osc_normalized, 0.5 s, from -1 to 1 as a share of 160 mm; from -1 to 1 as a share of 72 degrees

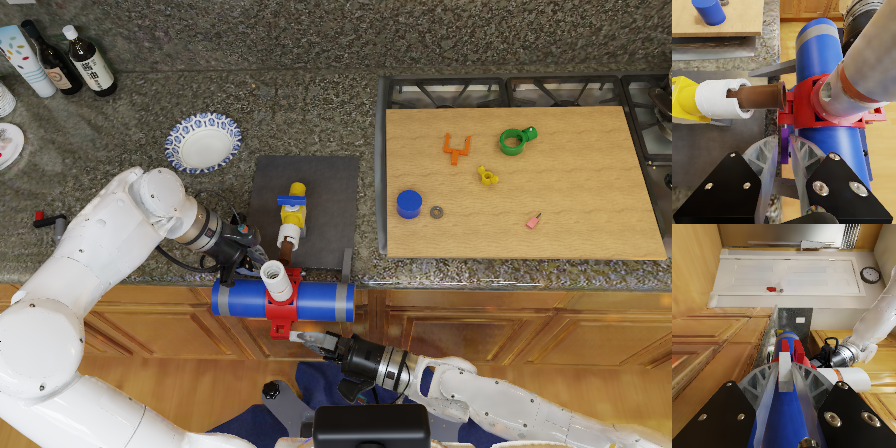R 277 126 64, 34 94 1, -1 0 100, 14. L 413 200 87, -3 -49 -87, -100 7 0, 14. Camera -12 0 1031, 49 6 -87, 0 -100 -7

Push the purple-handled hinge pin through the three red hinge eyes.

[0.000, 0.000, 0.000, 0.000, 0.000, 0.000, 1.00, 0.000, 0.029, -0.013, 0.000, 0.000, 0.000, 0.68]
